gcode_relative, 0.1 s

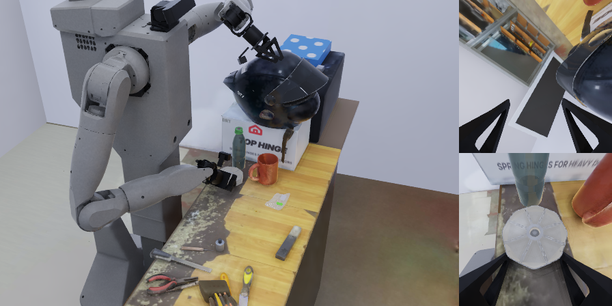R 252 125 15, 12 69 -71, 99 -16 1, 87. L 415 223 535, 78 1 -62, -40 78 -49, 89. Camera 855 -1446 1308, -29 77 -56, 94 35 0

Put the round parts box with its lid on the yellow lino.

T1 G91 G1 X0.1 Y0.1 Z6.1 A0.0 B0.0 C0.0 S78.2
T2 G91 G1 X0.0 Y0.0 Z0.0 A0.0 B0.0 C0.0 S88.4
